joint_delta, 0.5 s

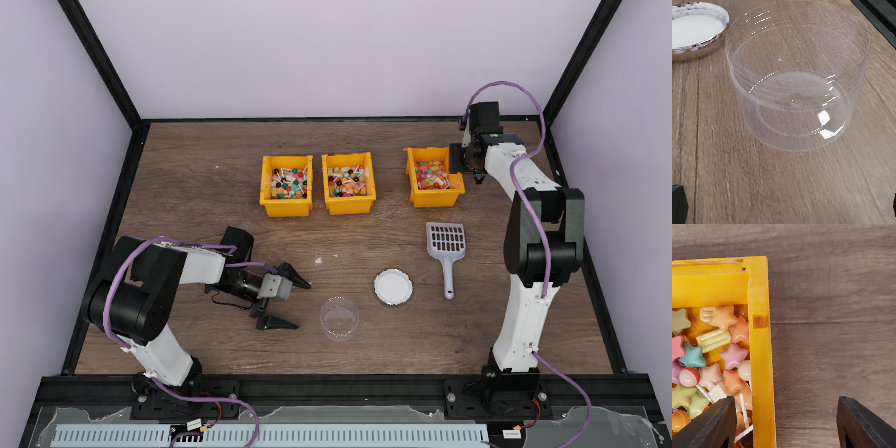R joints 1 117 92 -30 2 1, 524 -299 94, 55 -4 -83, -3 -100 2, 44. L joints -18 97 34 -18 65 82, 181 89 39, -21 -88 -42, -97 24 -2, 87. Camera -169 5 945, 52 0 -85, 0 -100 -1

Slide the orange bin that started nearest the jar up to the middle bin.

R503537491557476480501 L500494493495512496501
